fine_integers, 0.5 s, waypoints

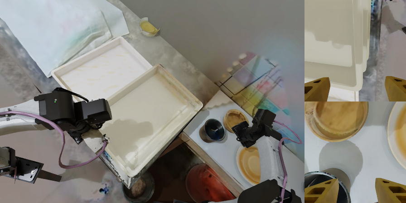R 379 -522 140, 33 -24 -91, -71 -70 -7, 42. L 181 126 229, 21 -14 -97, -82 52 -25, 62. Camera 0 1 884, 48 -8 -87, 23 -95 22
37927,-52158,14025,27407,-11766,6189,4194,18123,12561,22902,-14510,26273,-3381,6167

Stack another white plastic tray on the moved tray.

33854,-47885,19783,30640,-1741,6333,4206,16629,4969,16471,-14580,26075,-4374,6229
